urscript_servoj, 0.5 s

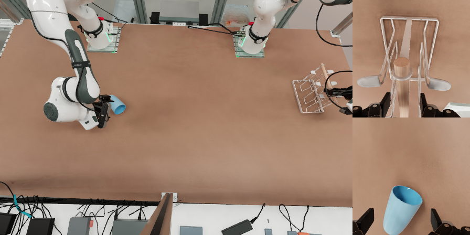R joints 25 32 -16 -101 29 108 -76, 535 -341 116, -39 28 -88, 84 -27 -46, 88. L joints 24 30 8 -95 12 93 23, 409 854 170, -57 -5 -82, 8 -100 0, 50. Camera 893 18 1030, -33 0 -94, -3 100 1
servoj([0.4342, 0.5593, -0.2823, -1.7578, 0.5030, 1.8790, -1.3287]) # right
rq_move(0) # right
servoj([0.4269, 0.5296, 0.1463, -1.6645, 0.2130, 1.6160, 0.3980]) # left
rq_move(110) # left

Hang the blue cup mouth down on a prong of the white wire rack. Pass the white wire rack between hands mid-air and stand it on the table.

servoj([0.7746, 0.3205, -0.4280, -2.1090, 0.1700, 2.2213, -0.6547]) # right
